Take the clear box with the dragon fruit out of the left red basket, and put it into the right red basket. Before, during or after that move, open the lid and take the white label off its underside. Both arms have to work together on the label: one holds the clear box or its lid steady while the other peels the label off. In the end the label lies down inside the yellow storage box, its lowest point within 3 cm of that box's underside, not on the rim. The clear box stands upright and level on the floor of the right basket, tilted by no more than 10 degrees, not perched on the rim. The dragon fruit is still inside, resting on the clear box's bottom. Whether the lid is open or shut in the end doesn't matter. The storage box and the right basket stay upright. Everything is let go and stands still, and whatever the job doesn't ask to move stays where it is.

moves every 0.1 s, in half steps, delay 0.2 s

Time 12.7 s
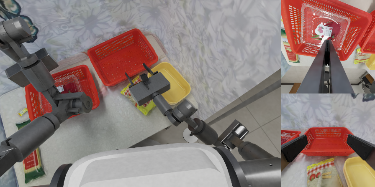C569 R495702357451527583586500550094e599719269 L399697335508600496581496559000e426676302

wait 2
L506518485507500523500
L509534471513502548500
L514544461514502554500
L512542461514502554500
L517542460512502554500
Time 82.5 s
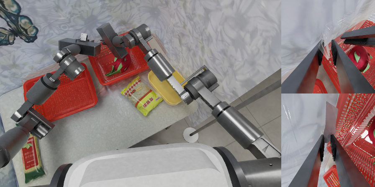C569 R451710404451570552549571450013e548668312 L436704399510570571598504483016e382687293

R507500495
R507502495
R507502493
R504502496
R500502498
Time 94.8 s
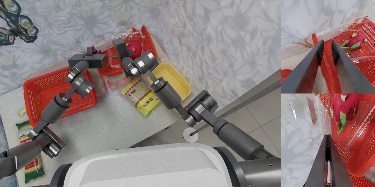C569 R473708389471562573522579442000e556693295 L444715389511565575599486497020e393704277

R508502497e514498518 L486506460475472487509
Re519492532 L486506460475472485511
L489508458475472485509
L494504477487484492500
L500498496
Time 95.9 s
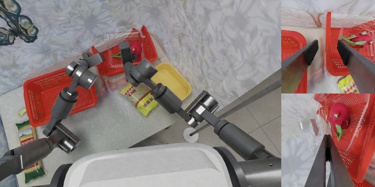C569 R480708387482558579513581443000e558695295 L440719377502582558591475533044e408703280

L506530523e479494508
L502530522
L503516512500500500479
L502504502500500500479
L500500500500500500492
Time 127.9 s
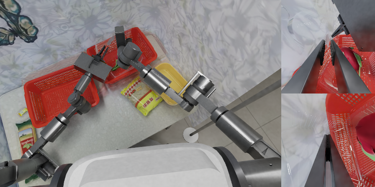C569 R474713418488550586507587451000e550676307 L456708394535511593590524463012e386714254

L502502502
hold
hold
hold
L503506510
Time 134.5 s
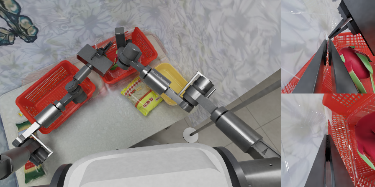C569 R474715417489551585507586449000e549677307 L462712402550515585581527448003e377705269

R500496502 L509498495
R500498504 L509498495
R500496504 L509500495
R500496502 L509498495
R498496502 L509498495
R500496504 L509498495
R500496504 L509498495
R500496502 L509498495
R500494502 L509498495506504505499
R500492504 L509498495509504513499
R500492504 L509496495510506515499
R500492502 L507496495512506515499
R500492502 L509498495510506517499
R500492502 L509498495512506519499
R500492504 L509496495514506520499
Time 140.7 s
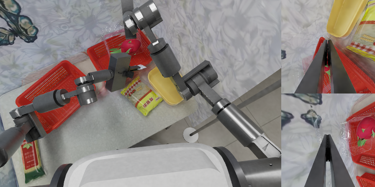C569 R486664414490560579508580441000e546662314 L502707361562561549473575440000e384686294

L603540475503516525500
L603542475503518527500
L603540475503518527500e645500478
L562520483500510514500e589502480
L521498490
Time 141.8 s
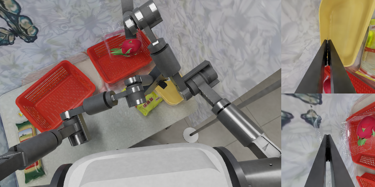C569 R486664414490560579508580441000e546662314 L535720353551576540441565452000e429690292

L519556510e542532450
L520548504
L514542504
L506534503
L500528500e515518472
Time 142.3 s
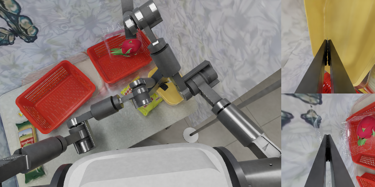C569 R486664414490560579508580441000e546662314 L538735357550577541441564451000e434695285

L500516500500500500514e517514476
L502504496500498500510
hold
hold
hold
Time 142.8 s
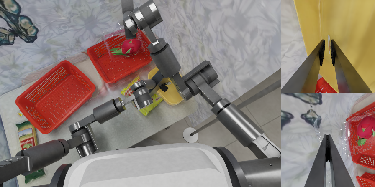C569 R486664414490560579508580441000e546662314 L538739357549577541441564451012e437698281

hold
L500500500500500500509
L500500500498500500509
hold
hold
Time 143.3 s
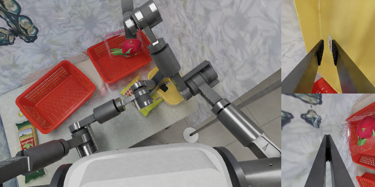C569 R486664414490560579508580441000e546662314 L539739357549577541441564451019e437698281

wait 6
L491506493
L482510484
L476498481
L472484479e489522477
L472464479e494516479
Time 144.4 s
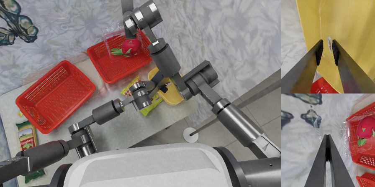C569 R486664414490560579508580441000e546662314 L538739355550576540441565451020e435699280

L472450479
L475434487502500500511
L478424496502500500511
L482418500500500500512
L482416500500500500509
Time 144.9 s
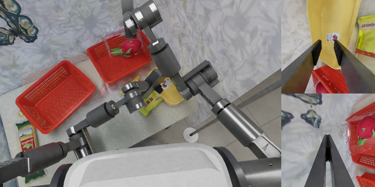C569 R486664414490560579508580441000e546662314 L530726350550576541441565452030e433701278

L490450501
L498488502
hold
hold
hold
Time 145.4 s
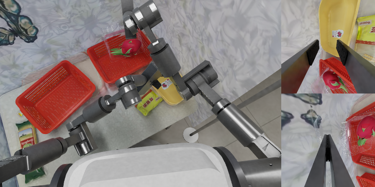C569 R486664414490560579508580441000e546662314 L527713350550576541441565452040e434698282

L475488505496480485500
L451476511493462471500
L441476509493456469500
L443476510493456469500
L442478512493456469500e479532457
L442478512493456469500e476526463
L442482514495456469500
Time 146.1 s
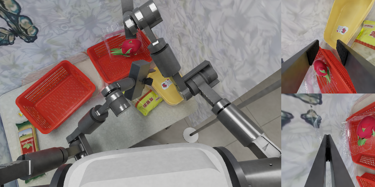C569 R486664414490560579508580441000e546662314 L515706353551566555480571433040e432706270

L444486516493456471500
L446488516493456469500e500518460
L448490516494456467500e492516465
L445496520493458471500
L447498520493458471500
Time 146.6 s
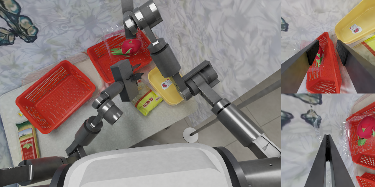C569 R486664414490560579508580441000e546662314 L500701357543555572532565431040e431713258

L449500521493456469500e507508473
L447502522493456469500e496506485
L447504524495456471500
L449504522493456469500
L451506523493456469500e512496497
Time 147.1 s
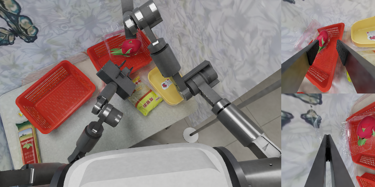C569 R486664414490560579508580441000e546662314 L484701363525550583574545450040e434715250

L447506524493456469500e498496514
L449508528495458471500
L450514531493456469500
L454522537495462473500e490492535
L453526543496468479500e477494542
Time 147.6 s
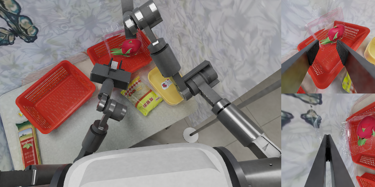C569 R486664414490560579508580441000e546662314 L471704370505551586598516485040e441713248

L452534549496472481500
L456540555496472481500
L460544556496472481500e475488547
L459544558496474481500e462488556
L472524535499486492500
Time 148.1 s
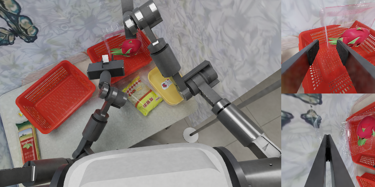C569 R486664414490560579508580441000e546662314 L459713383490556583599495515040e439711256

L493502509
hold
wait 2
L498514522496500500500
L493528542494500497500
L493528547494500497500e452484555
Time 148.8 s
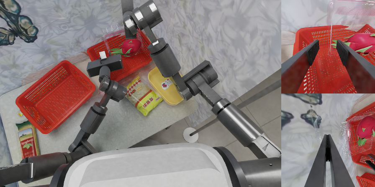C569 R486664414490560579508580441000e546662314 L454719389486558580596489524040e435709263

L495528546494500497500e441480562
L489524541
L494520534
L495518528e460486534
L495516526e449484539
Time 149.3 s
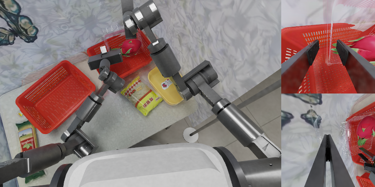C569 R486664414490560579508580441000e546662314 L453726401488561578596488524040e427705275

L494508515500502502479
L498500504500500500479
L500500500500500500492
hold
hold
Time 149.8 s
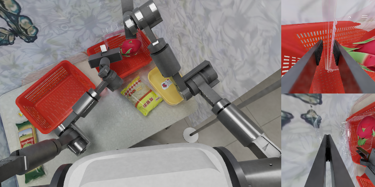C569 R486664414490560579508580441000e546662314 L452729404488562578596488524022e421702280

hold
hold
L500500500500500500481
L500500500500500500481
L500500500500500500490
L500500500500500500490
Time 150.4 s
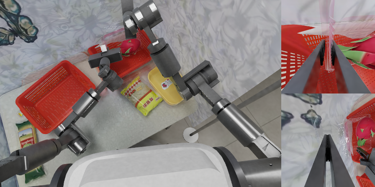C569 R486664414490560579508580441000e546662314 L452729404488562577596489524011e421702280

L500500500500500500490
hold
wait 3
L503500490491498491490
L508498481482496482490
L513496477480494480490e485480528
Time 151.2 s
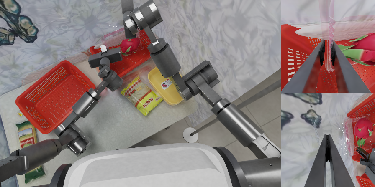C569 R486664414490560579508580441000e546662314 L452730404488563576596488524012e421702280

L513496477480494480490e474476535
L510496479480498482490
L508498481478496483490
L508500481475496485490
L508502481475498485490e475466542
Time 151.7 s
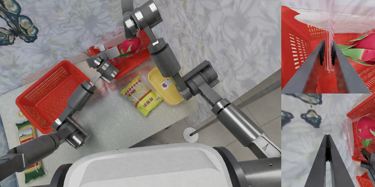C569 R486664414490560579508580441000e546662314 L454729398497578562592477533012e419697287

L508502483475498485490e465462544
L506500485475498485490
L506500485475496485490
L508500485475496485490
L506500487477496485490e476462534
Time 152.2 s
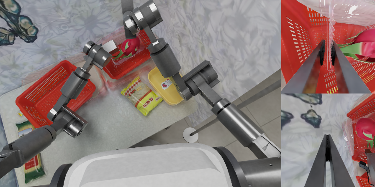C569 R486664414490560579508580441000e546662314 L456730393508590543587473542012e416689296

L508500485478496483490e468460535
L508500485475498485490
L506500487475496485490
L508498487476496483490
L508500485475496485490e485458528
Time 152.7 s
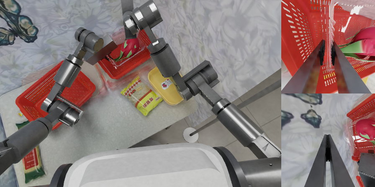C569 R486664414490560579508580441000e546662314 L458731389520595522580471552012e413679303

L508498487475496485490e481454530
L504502486477496485490
L506512487481496490490
L504526482485496494490
L503514490494498497490
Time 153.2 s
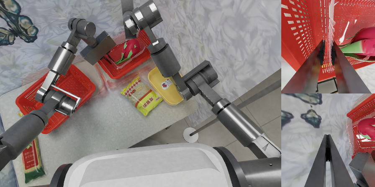C569 R486664414490560579508580441000e546662314 L460732384533594502574473561012e412669309

L502504496
Le492498503
Le492496503
hold
hold
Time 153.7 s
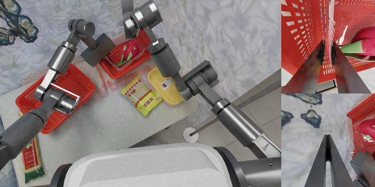C569 R486664414490560579508580441000e546662314 L461735382535594497573475564012e412668310

hold
hold
L495504491500502500490
L490508481500506500490
L487512476498508502490
L487512476498508502490
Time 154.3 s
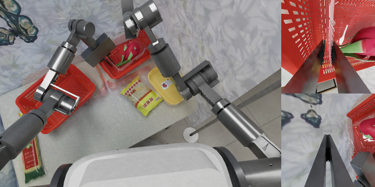C569 R486664414490560579508580441000e546662314 L461734381535594498573474563012e411669310

L488508479500508500490e473512493
L488508479500508500490e470510495
L486510478498506502490
L490508479498506502490
L492508479500508502490
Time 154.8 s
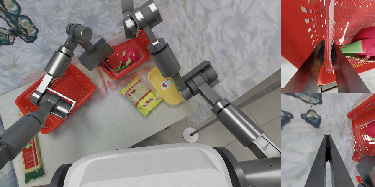C569 R486664414490560579508580441000e546662314 L457737376534594494578475558012e406673307

L492510479500508502490
L496512483
L497514490498500502490
L498508496e492494503
Le489492505
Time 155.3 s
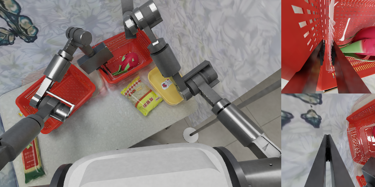C569 R486664414490560579508580441000e546662314 L456739371532594492581477554012e404676306

hold
hold
hold
L496502498
L494504495500502500490
L492504495
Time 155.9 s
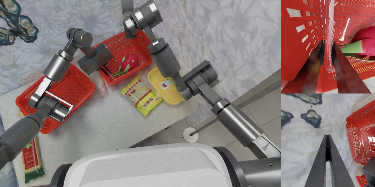C569 R486664414490560579508580441000e546662314 L456740370532594491581478554012e403676306

L492504495500502498490
L494502495500502498514
L496502498500502500509
hold
hold
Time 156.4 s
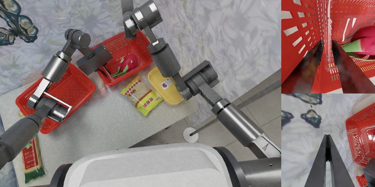C569 R486664414490560579508580441000e546662314 L454740370533594491582477552021e401677305

hold
hold
hold
L500500500500500500509
L500500500500500500509
hold
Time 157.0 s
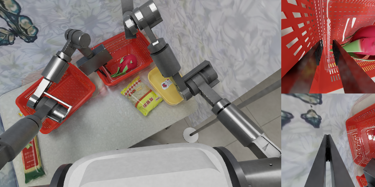C569 R486664414490560579508580441000e546662314 L454740369533594491582477552024e401677305

hold
hold
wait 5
L494480501
L486460502
L483454504
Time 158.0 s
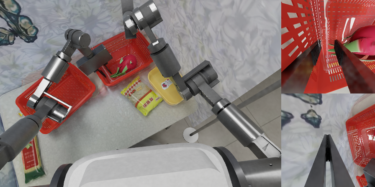C569 R486664414490560579508580441000e546662314 L454740369532594491582477552030e401676305

L483452504
L486440502
L488430501
L484436498500498502505
L478442498500498504505
